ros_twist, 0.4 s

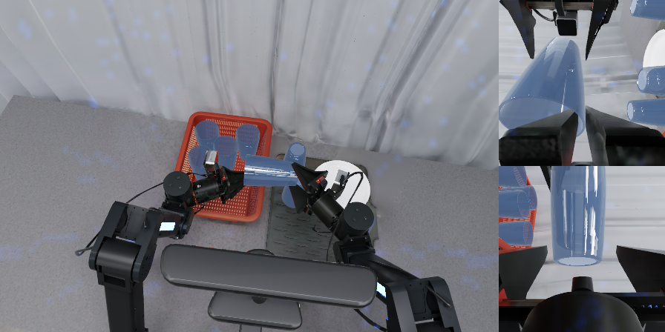R 418 -61 291, 72 70 -1, 1 0 100, 81. L 428 42 252, 43 -90 3, -2 -4 -100, 6. Camera 2 22 1048, 49 3 -87, 10 -100 2

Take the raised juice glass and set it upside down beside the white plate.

right_twist: {linear: {x: 0.007, y: 0.027, z: 0.001}, angular: {x: 0.00, y: 0.00, z: 0.00}}
right_gripper: {position: 0.083}
left_twist: {linear: {x: 0.000, y: 0.000, z: 0.001}, angular: {x: 0.00, y: 0.00, z: 0.00}}
left_gripper: {position: 0.000}
